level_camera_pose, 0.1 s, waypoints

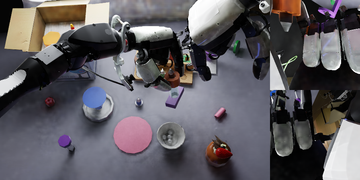R 136 446 268, 8 66 -75, 92 -35 -20, 70, tips 37 120 70, 41 24 77, 22 73 5, 37 71 -9, 48 71 -25. L 44 571 330, 75 22 -62, 61 14 78, 32, tips 44 -100 70, 44 -41 73, 22 -72 11, 34 -72 -3, 47 -70 -18. Camera 712, -7 88 47, 100 8 0
R534611317508566425592465480070t500500500i500500500m500500500r500500500l500500500 L511643333575522438561514578032t500500500i500500500m500500500r500500500l500500500

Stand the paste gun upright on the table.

R534611317508566426591465479076t500499500i500502500 L512646333567531432569508572019
